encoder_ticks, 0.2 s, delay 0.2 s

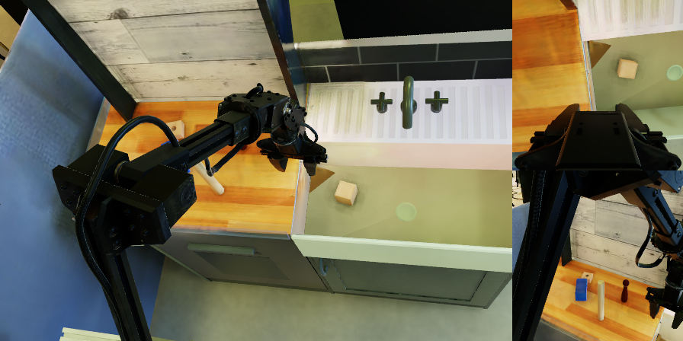R joints -13 28 14 3 46 -11, 337 -78 157, 0 0 -100, -7 -100 0, 40. Camera 31 -258 828, 38 32 -87, 19 -95 -26
1899,2364,2208,2079,2575,1920,40

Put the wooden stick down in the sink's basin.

2078,2191,2246,2072,2701,1960,41
